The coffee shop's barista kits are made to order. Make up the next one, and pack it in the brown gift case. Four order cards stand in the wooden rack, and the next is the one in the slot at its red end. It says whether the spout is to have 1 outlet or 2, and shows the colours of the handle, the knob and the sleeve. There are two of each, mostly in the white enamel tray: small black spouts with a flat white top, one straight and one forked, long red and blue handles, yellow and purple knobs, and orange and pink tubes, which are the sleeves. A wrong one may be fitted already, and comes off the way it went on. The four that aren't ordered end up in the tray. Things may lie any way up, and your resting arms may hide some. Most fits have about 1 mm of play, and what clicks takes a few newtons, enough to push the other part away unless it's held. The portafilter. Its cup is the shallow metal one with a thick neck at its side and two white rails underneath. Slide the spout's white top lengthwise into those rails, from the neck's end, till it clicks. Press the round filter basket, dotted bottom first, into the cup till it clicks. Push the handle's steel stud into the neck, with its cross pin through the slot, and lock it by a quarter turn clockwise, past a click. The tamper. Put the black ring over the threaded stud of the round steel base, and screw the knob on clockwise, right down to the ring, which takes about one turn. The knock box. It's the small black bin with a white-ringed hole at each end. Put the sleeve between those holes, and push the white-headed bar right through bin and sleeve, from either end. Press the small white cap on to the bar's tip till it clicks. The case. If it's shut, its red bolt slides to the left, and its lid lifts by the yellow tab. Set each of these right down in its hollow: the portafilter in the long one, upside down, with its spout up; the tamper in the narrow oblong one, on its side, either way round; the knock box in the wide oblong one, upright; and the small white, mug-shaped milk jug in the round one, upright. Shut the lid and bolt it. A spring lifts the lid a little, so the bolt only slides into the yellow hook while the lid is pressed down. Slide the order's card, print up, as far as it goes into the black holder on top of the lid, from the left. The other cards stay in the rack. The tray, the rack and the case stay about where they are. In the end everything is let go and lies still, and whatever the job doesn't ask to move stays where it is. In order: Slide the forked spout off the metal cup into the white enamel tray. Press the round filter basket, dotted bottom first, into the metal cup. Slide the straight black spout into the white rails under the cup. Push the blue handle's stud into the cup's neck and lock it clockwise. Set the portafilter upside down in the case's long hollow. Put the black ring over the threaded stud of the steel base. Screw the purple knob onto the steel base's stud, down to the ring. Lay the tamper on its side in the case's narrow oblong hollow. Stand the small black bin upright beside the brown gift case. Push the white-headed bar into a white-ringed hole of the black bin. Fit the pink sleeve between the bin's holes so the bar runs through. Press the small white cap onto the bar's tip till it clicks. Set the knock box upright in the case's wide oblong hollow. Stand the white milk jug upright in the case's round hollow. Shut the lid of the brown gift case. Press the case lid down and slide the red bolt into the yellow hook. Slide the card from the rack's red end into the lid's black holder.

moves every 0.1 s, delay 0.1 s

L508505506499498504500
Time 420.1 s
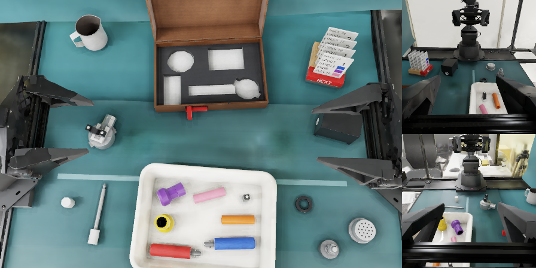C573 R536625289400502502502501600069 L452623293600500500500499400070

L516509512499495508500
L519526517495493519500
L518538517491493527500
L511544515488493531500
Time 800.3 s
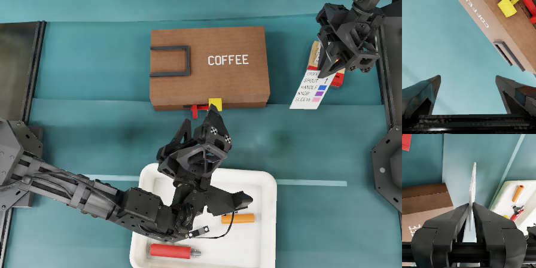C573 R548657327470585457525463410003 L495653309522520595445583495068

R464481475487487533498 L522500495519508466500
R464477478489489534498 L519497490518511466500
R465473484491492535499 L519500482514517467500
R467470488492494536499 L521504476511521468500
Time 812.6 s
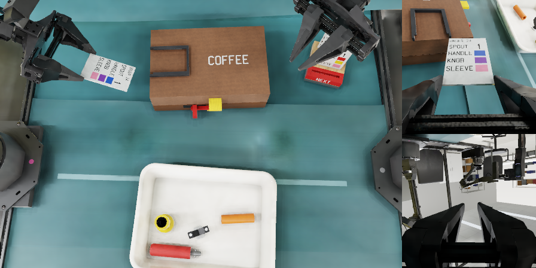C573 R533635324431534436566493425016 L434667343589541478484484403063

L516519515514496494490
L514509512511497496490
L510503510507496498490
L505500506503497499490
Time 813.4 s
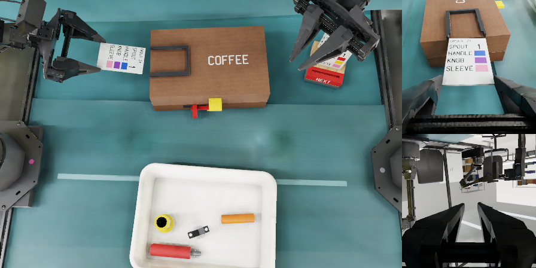C573 R533635324431534436566493425016 L438671351592538493492501400063

R481507480503488498500 L503500496
R481525478512482491500 L502500497
R486543482521478484500 L501500498
R492550492527478483500
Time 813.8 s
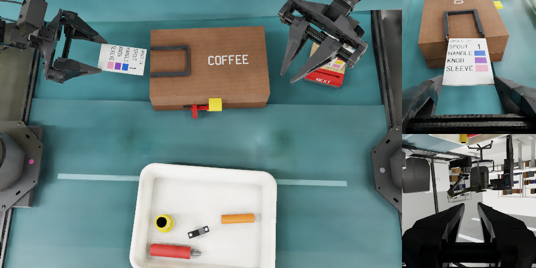C573 R529642318447549431577495437016 L438671350592538492491501400063

R494550497529477484500
R493545503531476487500
R492541508532476488500
R489536512533475491484
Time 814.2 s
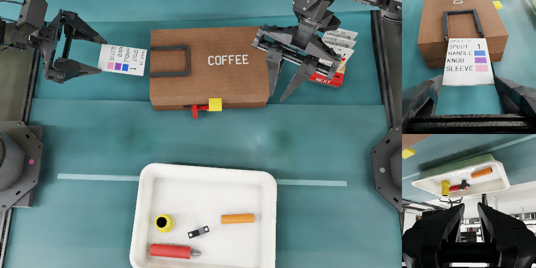C573 R528658318476579443591498459016 L438672350592538492491501400063

R486531515533475492484
R481525517533474494494
R477521518532473496500
R487523527529478495500
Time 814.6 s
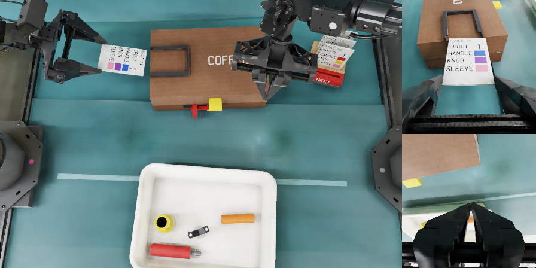C573 R523668323496596473599500487000 L438672350592538492491500400063

R498526537527483494500
R499522533520490497500
R495517521512494501500
R496515509506496501500
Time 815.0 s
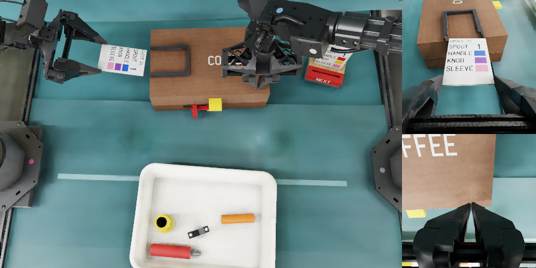C573 R522674333501600497600499499000 L438672350592538492491500400063

R498514503503497500500
R498510501502497500500
R497508501502497501500
R498506501502497500500
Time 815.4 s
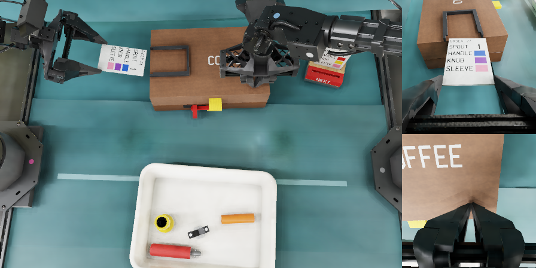C573 R521677334500600499600500500000 L438672349592538492491500400063

R499504500
R500504500
R500503499
R500503499
R500503499
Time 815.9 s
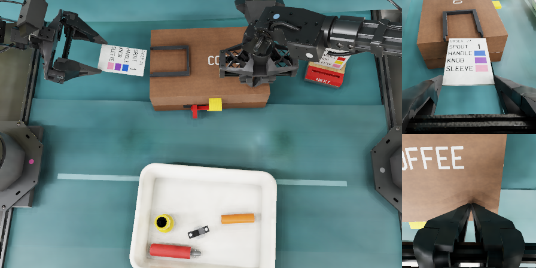C573 R521677334499600500600501501000 L438672349592538492491500400063

R500503499
R500503499
R500503500
R500503500
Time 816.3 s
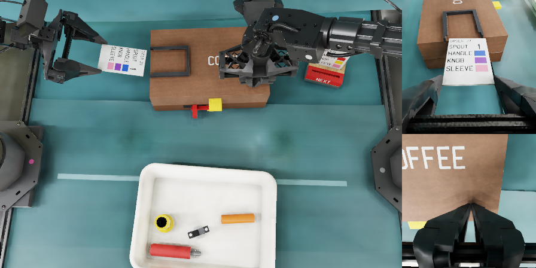C573 R521678334500600500600500502000 L439672349592538492491500400063

R500503500
R500503500
R500503500
R500503500 L502499498
R500503500 L504499498500502500490
R500503500 L506500498500501501490
R500503500 L506501501
R500503500 L506502503500499501490
R500503500 L505502504
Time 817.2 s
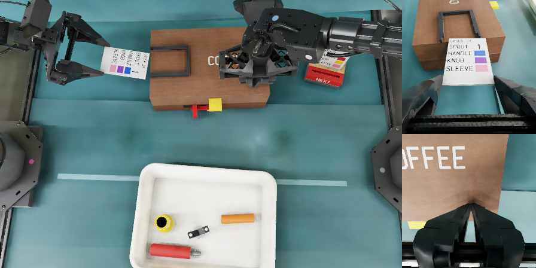C573 R521678334500600500600500502000 L440672348592539490490499401063

R500503500 L504501505
R500503500 L502500506500498501490
R500503500 L502501508
R500503500 L501501509
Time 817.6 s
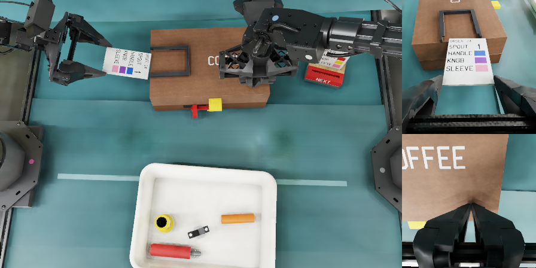C573 R521678334500600500600500502000 L441673349591539491491498400063

R500503500 L501501509
R500503500 L501501509
R500503500 L501501508
R500503500 L501500507
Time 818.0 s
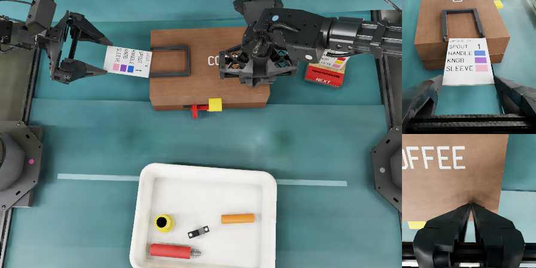C573 R521678334500600500600500502000 L441673350592539491491498400063

R500503500 L500503505
R500503500 L500504504
R500503500 L500503505
R500503500 L500502506
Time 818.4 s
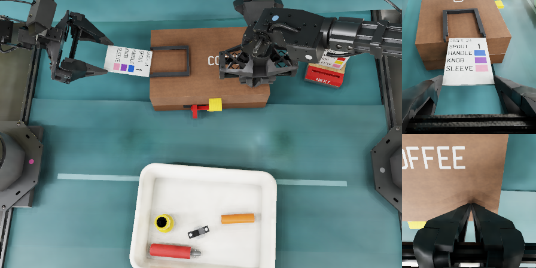C573 R521678334500600500600500502000 L441673350592539491491498400063

R500503500 L500502505
R500503500 L500502505
R500503500 L500502505
R500503500 L500502505
R500503500 L500501504
R500503500 L500501503
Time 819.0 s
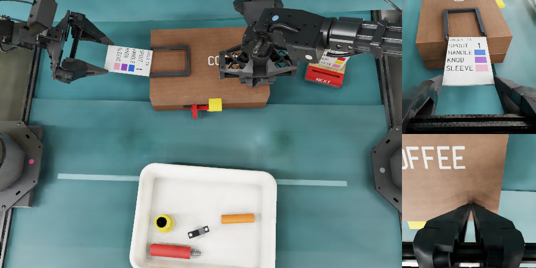C573 R521678334500600500600500502000 L442674351592539491491498400063

R500503500
R500503500
R500503500
R500503500
R500503500
R500503500
R500503500
R500503500 L500501500
R500503500 L500502500
R500503500 L501503498
R500503500 L502502496500501500490
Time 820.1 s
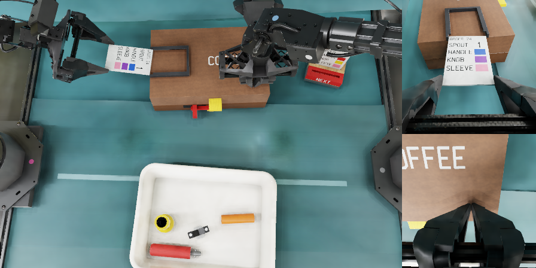C573 R521678334500600500600500502000 L442674351592539492491499400063

R500503500 L504502496
R500503500 L505503496
R500503500 L505503494499499500490
R500503500 L505504492
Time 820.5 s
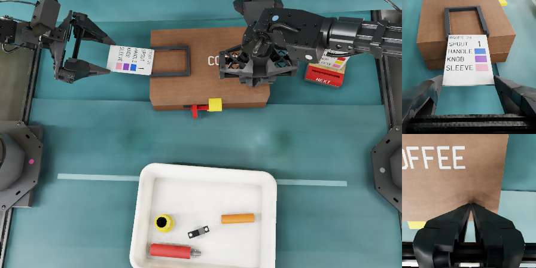C573 R521678334500600500600500502000 L443675351592539492491500400063

R500503500 L505504491498498499490
R500503500 L505504491498497499490
R500503500 L504502495499497498490
R500503500 L503500500500496498490
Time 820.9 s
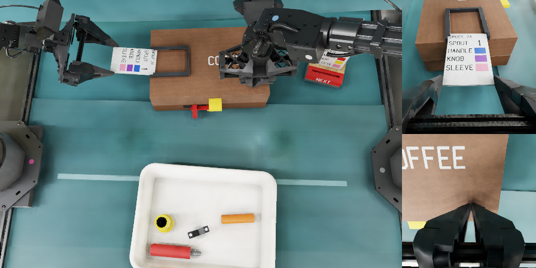C573 R521678334500600500600500502000 L445676350592538495495500400063

R500503500 L501499500500497498490
R500503500
R500503500
R500503500
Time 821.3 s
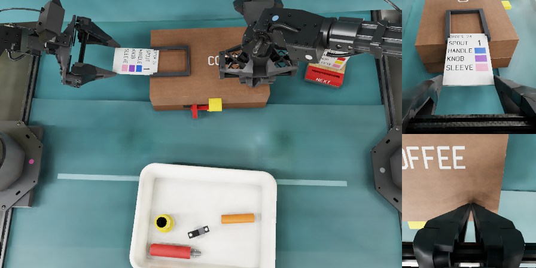C573 R521678334500600500600500502000 L445676350593538496496500400063

R500503500
R500503500
R500503500
R500503500
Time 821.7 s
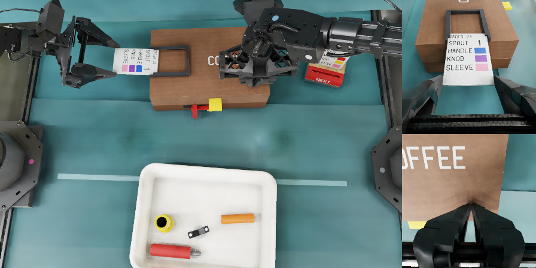C573 R521678334500600500600500502000 L445676350593537497497499400063

R500503500
R500503500
R500503500
R500503500
R500503500
R500503500 L503501492499501501490
R500503500 L506503485498503501490
R500503500 L513503484499503500490
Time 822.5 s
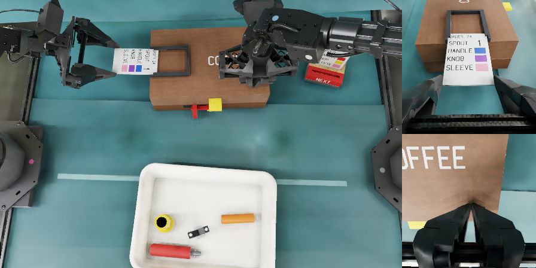C573 R521678334500600500600500502000 L445676349593537498498499400063

R500503500 L519503485500502499490
R500503500 L525503486
R500503500 L528503486500503499490
R500503500 L531503488500503499490
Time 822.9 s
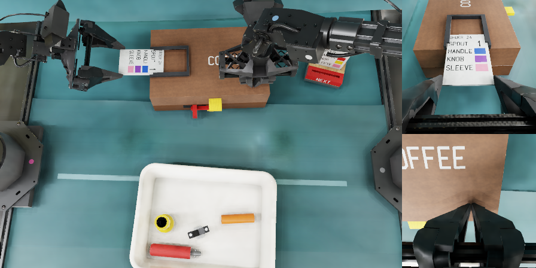C573 R521678334500600500600500502000 L450676349594535501501499400063

R500503499 L533503490500504499490
R500503499 L529502494500503500490
R500503499 L523502499500501500490
R500503499 L519502499
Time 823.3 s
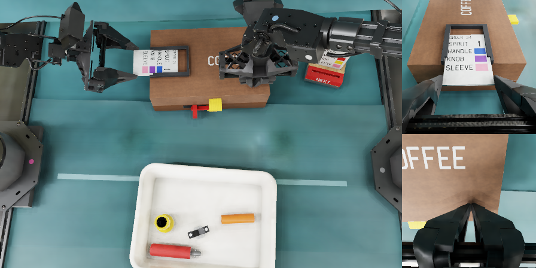C573 R521678334500600500600500502000 L458676349594534502502499400063

R500503499 L516502498
R500503499 L512501499501501500490
R500503499 L509501501501500500490
R500503499 L507501501
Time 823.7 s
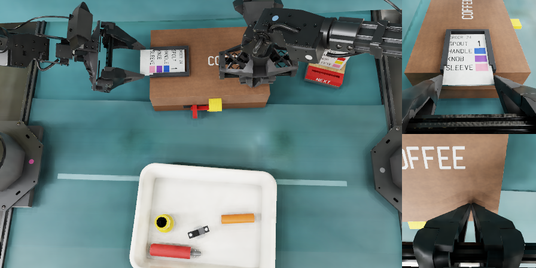C573 R521678334500600500600500502000 L460676349594534503503499400063

R500503499 L506501500
R500503499 L505501500
R500503499 L505501500
R500503499 L505501500
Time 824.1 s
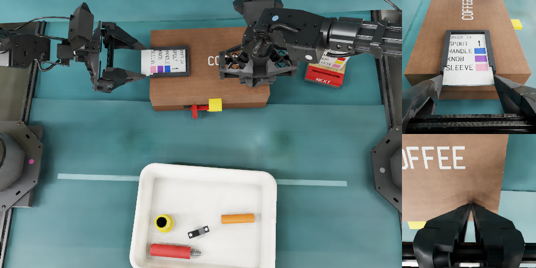C573 R521678334500600500600500502000 L461676349594534503503499400063

R500503499 L504500500
R500503499 L503500500
R500503499 L503500500
R500503499 L502500501
R500503499 L502500501
R500503499 L503500500
R500503499 L503499500
R500502499 L502499501
R500503499 L503499500
R500502499 L503499500
R500502499 L502499500
R493487503502500504540 L501500500
R486470507504500508540 L500500500499500500490
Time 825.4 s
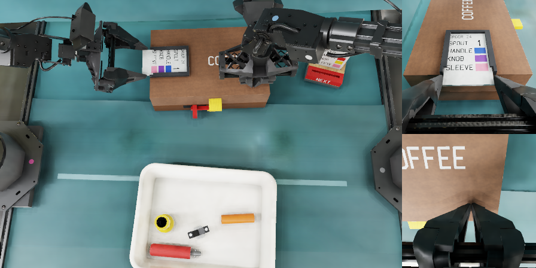C573 R520677334500600501600500503010 L461677349594534503503500400063

R489458506503500507534
R493447504502500505515 L500500499
R502458500500501500505 L500500498500500500514
R509471496498501497500 L500500499500500500507
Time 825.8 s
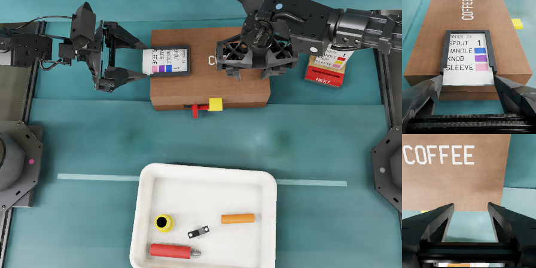C573 R519667335498600501600502503044 L461676349594534503503500400064

R506481498 L500500499500500500506
R501484500 L499500498
R497485502501501503500 L497478503505500497500
R496486502502501503500 L495455509511498494500
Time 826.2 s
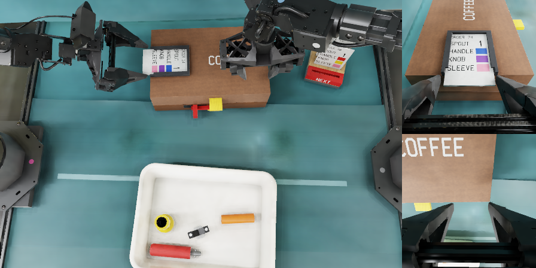C573 R521666334503600499600497503045 L462675349594533503503501400069

R497486502502501503500 L478458515506494497500
R497487502501500503500 L461475518498490501500
R498490501 L466495500494497504500
R498494501 L481505479494507504500
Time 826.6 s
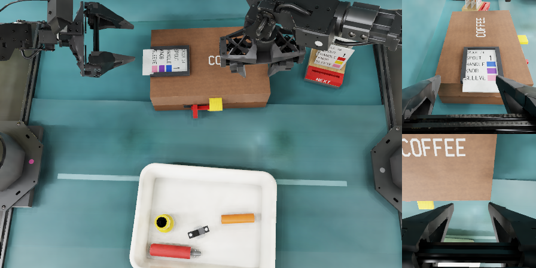C573 R521664334501600500600499503045 L453664355594532512511503401069

R499496501 L495506475496509503500
L498504485498505501500
L498503492
L498502494
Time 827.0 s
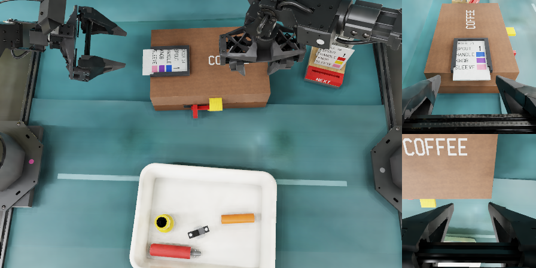C573 R520663334500600500600500503045 L452665350594534504504500400069

L498502494
L498502495
L499501496
L499500498
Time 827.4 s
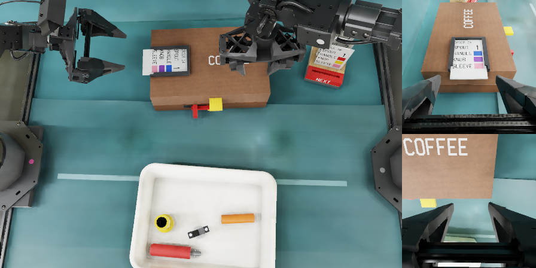C573 R520663334500600500600500503045 L452665349594534503503499400069

hold
hold
hold
hold
